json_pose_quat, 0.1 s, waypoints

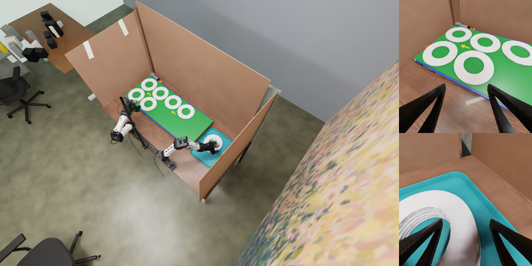R 456 -587 55, 70 -41 -59, -49 -87 1, 80. L 209 355 205, 74 37 -57, 45 -90 0, 72. Camera -278 -984 2001, 34 30 -89, 66 -75 0
{"right": {"position": [0.456, -0.587, 0.055], "rotation": [0.123, 0.862, -0.224, 0.439], "gripper": 0.080}, "left": {"position": [0.209, 0.355, 0.205], "rotation": [0.105, -0.861, -0.203, -0.454], "gripper": 0.072}}

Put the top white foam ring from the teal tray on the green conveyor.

{"right": {"position": [0.451, -0.579, 0.041], "rotation": [0.106, 0.870, -0.221, 0.429]}, "left": {"position": [0.208, 0.355, 0.214], "rotation": [0.109, -0.854, -0.201, -0.467], "gripper": 0.071}}
